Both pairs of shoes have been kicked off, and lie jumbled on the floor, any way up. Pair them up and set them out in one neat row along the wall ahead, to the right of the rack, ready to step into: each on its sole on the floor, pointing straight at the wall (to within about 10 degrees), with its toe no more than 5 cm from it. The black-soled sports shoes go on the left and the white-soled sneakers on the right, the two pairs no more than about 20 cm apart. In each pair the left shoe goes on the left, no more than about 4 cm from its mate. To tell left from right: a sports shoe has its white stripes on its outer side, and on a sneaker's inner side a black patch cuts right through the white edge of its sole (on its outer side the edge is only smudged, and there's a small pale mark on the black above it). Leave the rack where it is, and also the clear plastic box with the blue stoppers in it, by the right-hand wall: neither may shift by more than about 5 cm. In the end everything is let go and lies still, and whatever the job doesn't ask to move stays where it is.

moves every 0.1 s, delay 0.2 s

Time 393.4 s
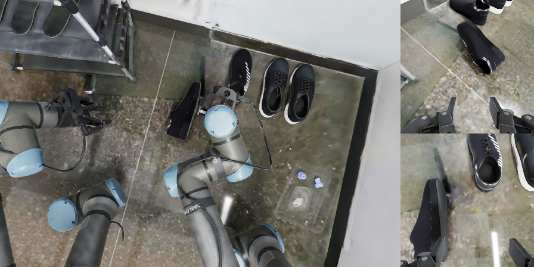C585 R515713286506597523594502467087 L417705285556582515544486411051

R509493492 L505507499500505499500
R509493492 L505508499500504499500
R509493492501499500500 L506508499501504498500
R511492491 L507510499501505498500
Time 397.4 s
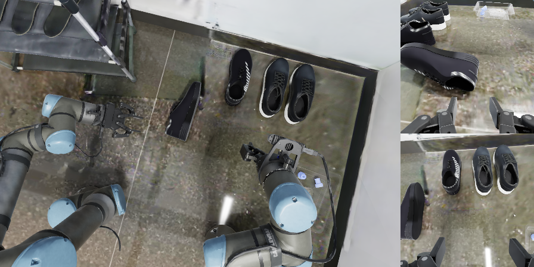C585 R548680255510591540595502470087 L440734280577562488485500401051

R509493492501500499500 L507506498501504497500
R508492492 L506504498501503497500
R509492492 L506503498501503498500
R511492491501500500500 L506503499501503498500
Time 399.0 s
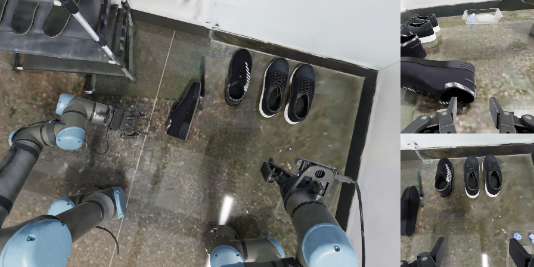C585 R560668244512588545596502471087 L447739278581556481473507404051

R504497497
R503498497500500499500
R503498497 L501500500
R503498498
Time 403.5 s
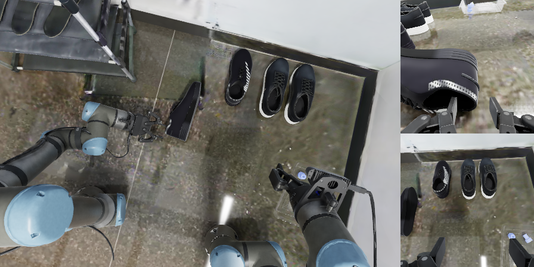C585 R564664240513588547596501472087 L460758275580557481471509405051

L506505497
L505504498
L504503498
L503503498
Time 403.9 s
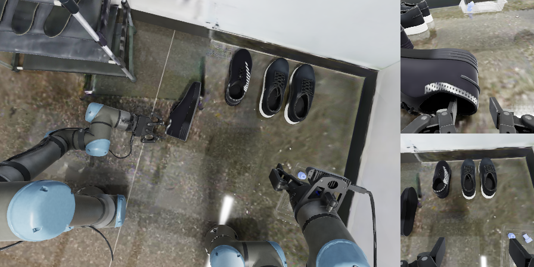C585 R564664240513588547596501472087 L462760275580557481471509405051

L503503498
L503503498
L503503498
L503502498
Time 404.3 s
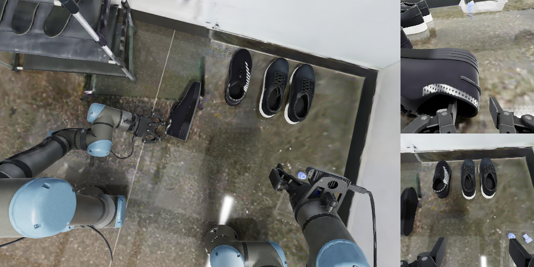C585 R564664240513588547596501472087 L464760274580557481471509405051

L502502498
L502502498
L502502498
L502502498
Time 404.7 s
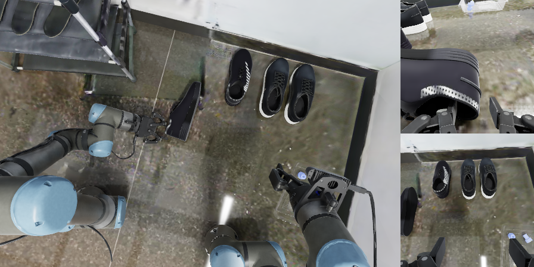C585 R564664240513588547596501472087 L465761274580557481471509405051

L502502498
L502502498
L502502498
L502502498
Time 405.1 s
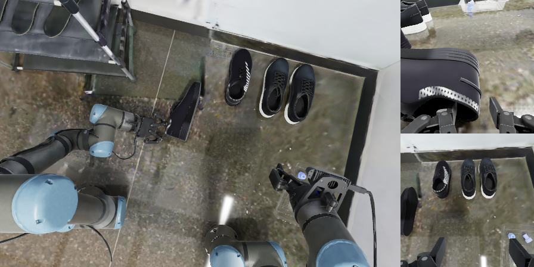C585 R564664240513588547596501472087 L465762274580557481471509405051

L502502498
L502502498
L501501499
hold
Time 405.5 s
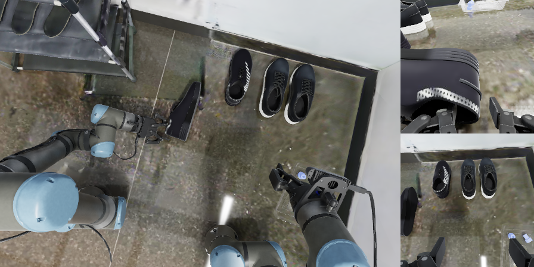C585 R564664240513588547596501472087 L466762274580557481471509405051

hold
hold
L500500499500500500460
L500500499500500500460
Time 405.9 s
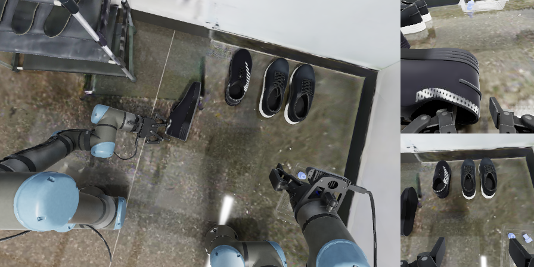C585 R564664240513588547596501472087 L466762273580557481471509405051

L500500499500500500460
L500500500500500500467
L500500500500500500482
L500500500500500500486
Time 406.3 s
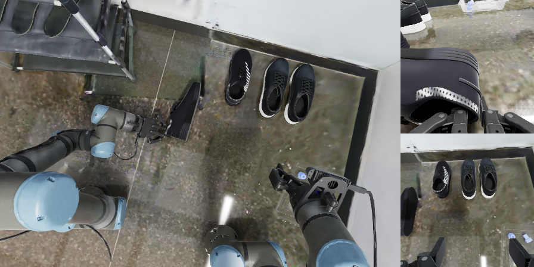C585 R564664240513588547596501472087 L466762273580557481471508405017

L500500500500500500487
L500500500500500500487
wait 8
L500497500
L500494501
L501489502501500501490
L502486504501500503490
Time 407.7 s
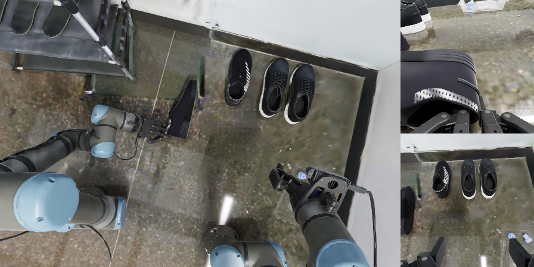C585 R564664240513588547596501472087 L466762273580557481471508405013

L503487504501500504490
L504487505501500505490
L505487505502499506490
L505485507502499507490
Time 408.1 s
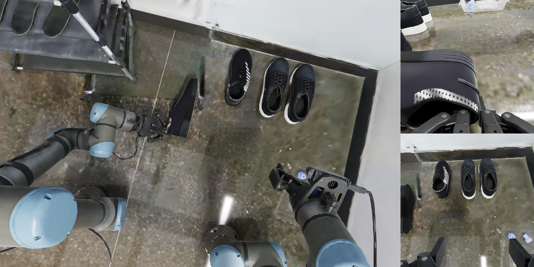C585 R564664240513588547596501472087 L467758274578560481471508405013

L505486507502499507490
L503491505502500505490
L504492505502500506490
L505491507502499507490
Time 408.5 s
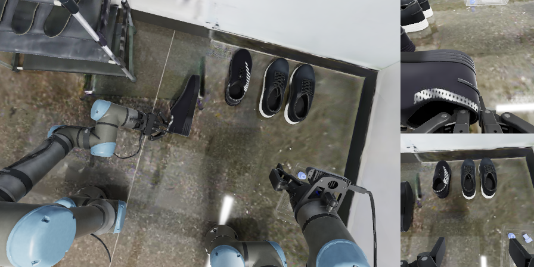C585 R564664240513588547596501472087 L469753276573566483471508405013

L508487509502499509490
L507488509502499509490
L506490507502499507490
L506491507502499507490
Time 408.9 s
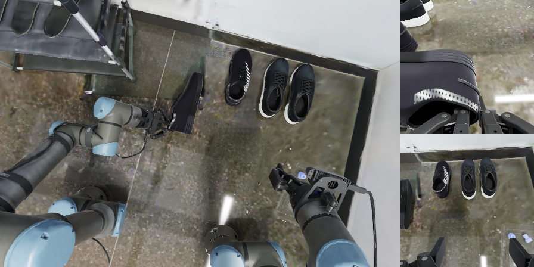C585 R564664240513588547596501472087 L471750278566573485471507404013

L507491508503499508490
L508489511503499510490
L508489510502499510490
L506492507501499507490
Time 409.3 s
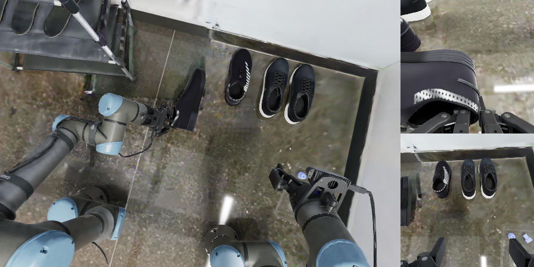C585 R564664240513588547596501472087 L473746281559580488472507404013

L507493507502500507490
L507494508502499508490
L510491511503499510490
L509493511502499509490
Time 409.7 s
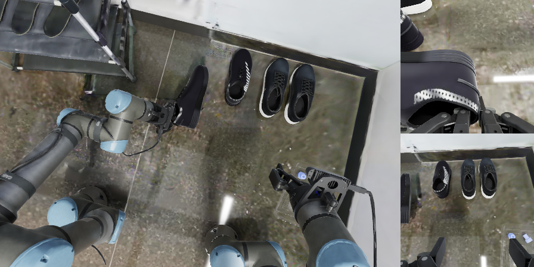C585 R564664240513588547596501472087 L475743284550586491472506404013

L507495508502500507490
L507495508501499507490
L508494508502499508490
L510492511502499509490
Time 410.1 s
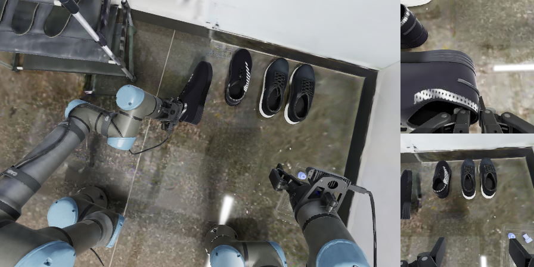C585 R564664240513588547596501472087 L478741287540591493472505404013

L509493510502499510490
L507494509501499508490
L508495508502499508490
L508494509502500508490
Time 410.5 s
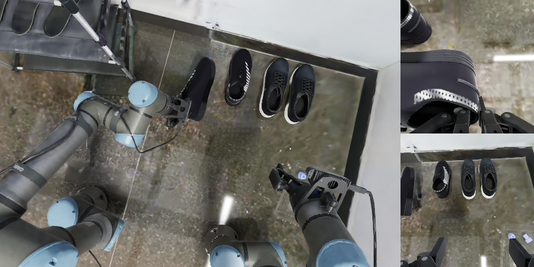C585 R564664240513588547596501472087 L481738291530595496473504404013

L510493510502500509490
L509493511502499509490
L508495508501499508490
L508495508502499508490
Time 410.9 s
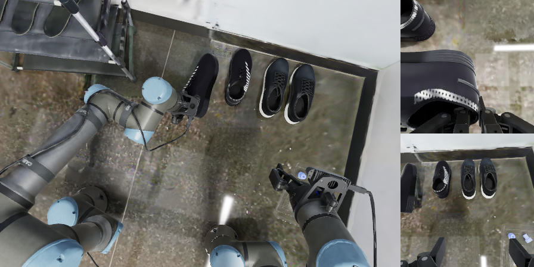C585 R564664240513588547596501472087 L484735294520598498473504404013

L509494509502500508490
L510493511502499509490
L510493511502499510490
L508495508501499508490
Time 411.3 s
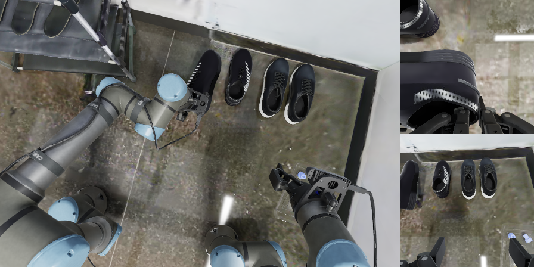C585 R564664240513588547596501472087 L487733297509600501474503404013

L508495508502500508490
L508495509501500508490
L511494511502500510490
L510494511502499510490
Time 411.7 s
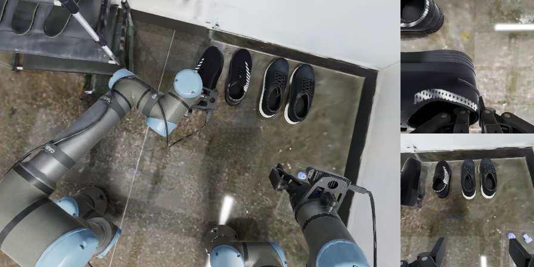C585 R564664240513588547596501472087 L490731301498600503474502403013

L508495508502499508490
L507495508502499507490
L508496507501500507490
L508496508501500507490
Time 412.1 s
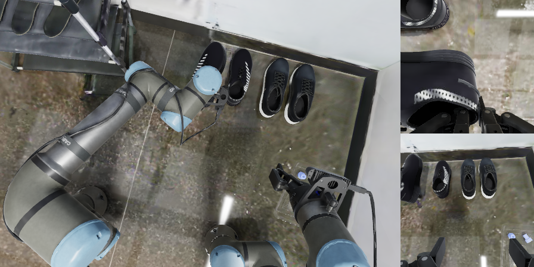C585 R564664240513588547596501472087 L494728304487599505475502403013

L507496507501500506490
L506496507502500506490
L506497506501500506490
L505498505501499505490
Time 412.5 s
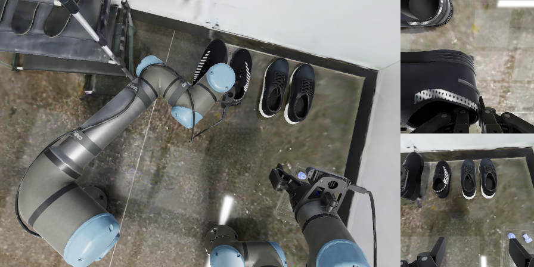C585 R564664240513588547596501472087 L496726307479598506475501403013

L503499503
L503499503501500502490
L503499504500500503490
L504498504501500504490
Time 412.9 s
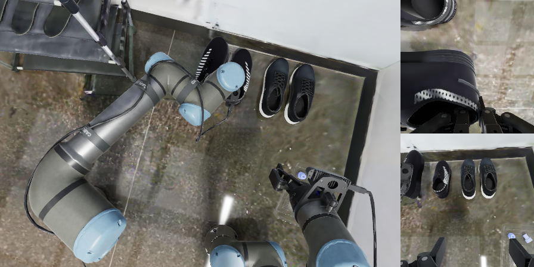C585 R564664240513588547596501472087 L498725308474596507475501403013

L504498504501500504490
L503499503501500503490
L503499504
L502499503500500502490
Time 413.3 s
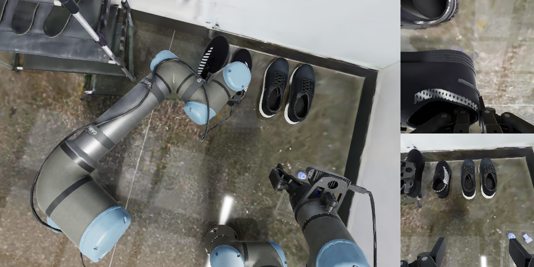C585 R564664240513588547596501472087 L499725309470595508475501403013

L503499503500500502490
L502500502500500503490
L502500502
L502500502501500502490
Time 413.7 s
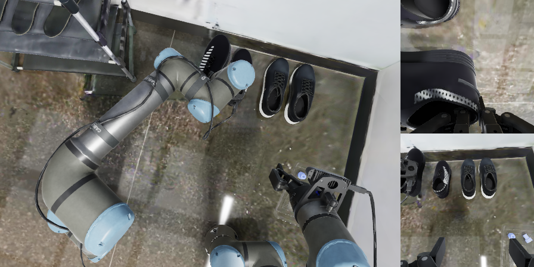C585 R564664240513588547596501472087 L500724310467594508475500403013

L502499502
L502499502501500502490
L502499502
L502500502500500502490
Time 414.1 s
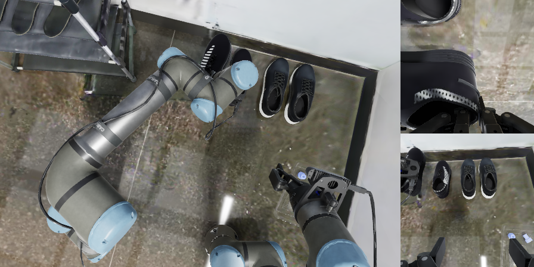C585 R564664240513588547596501472087 L500724311465593509475500403013

L502500502
L502500502500500502490
L502500502501500502490
L502500502
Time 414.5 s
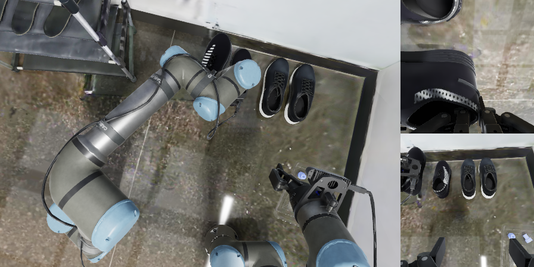C585 R564664240513588547596501472087 L501723312464593509475500403013

hold
hold
hold
hold
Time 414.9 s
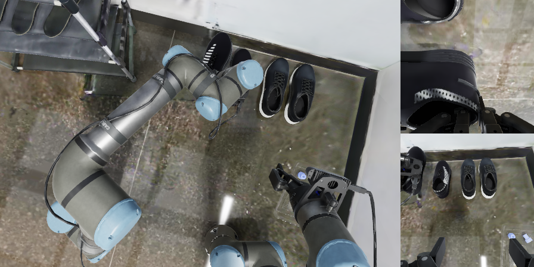C585 R564664240513588547596501472087 L501723312463592510475500403013

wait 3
L500502502499500503490
L500503503499500505490
L501508506498500508490
L501512506498500508490
L502513507498500508490
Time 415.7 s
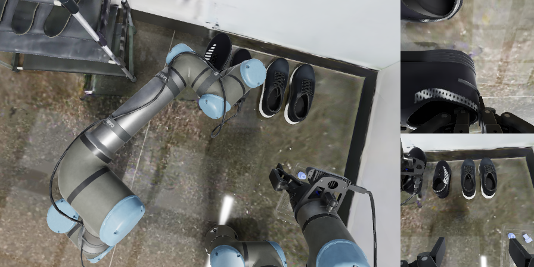C585 R564664240513588547596501472087 L502724313458591509475498403013

L501513505499500505490
L501514504500500503490
L500516503500500502490
L500517503
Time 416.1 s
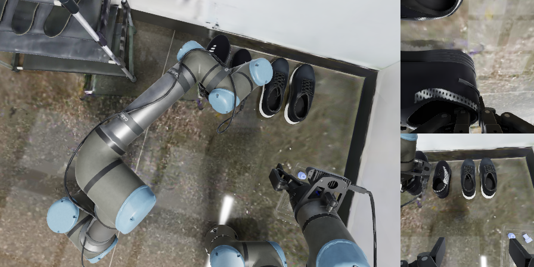C585 R564664240513588547596501472087 L502728315451587507476494403013

L500515503499500502490
L501515502
L500516502
L500516502
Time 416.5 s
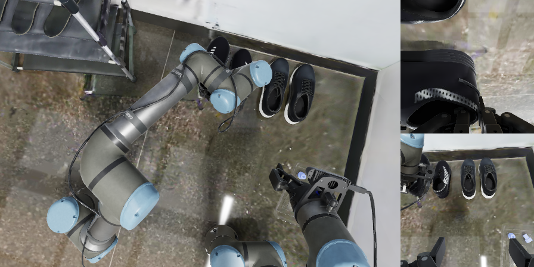C585 R564664240513588547596501472087 L502734316449586507476493403013

L500516502
L500515502
L499514502
L499510502
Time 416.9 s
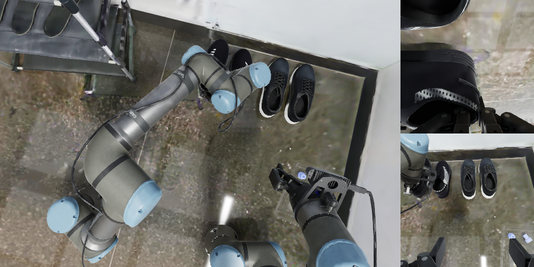C585 R564664240513588547596501472087 L503739317449586507476493403013

L499509502
L500509502
L500509502
L499509501
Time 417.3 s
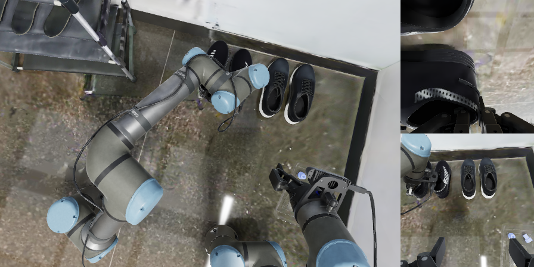C585 R564664240513588547596501472087 L503743317449586507476493403013

L499508501
L499508501
L499507501
L499507501
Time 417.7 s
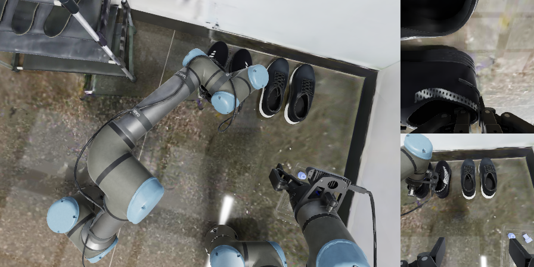C585 R564664240513588547596501472087 L503746318449586507476493403013

L499506501
L499505501
L499504501
L499504501
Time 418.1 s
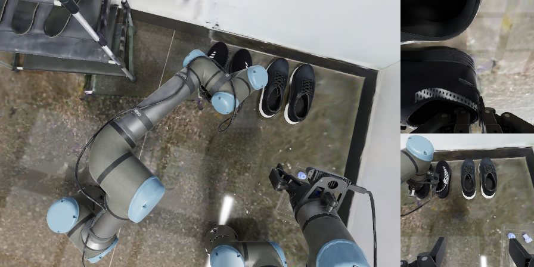C585 R564664240513588547596501472087 L503748318449586507476493403013

L499504501
L499504501
L499504501
L499504501
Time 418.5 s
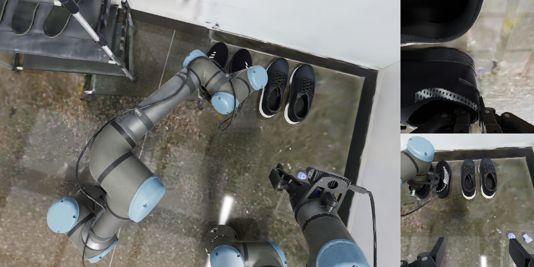C585 R564664240513588547596501472087 L503749318449586507476493403013

L499504501
L499504501
L499504500
L498504500
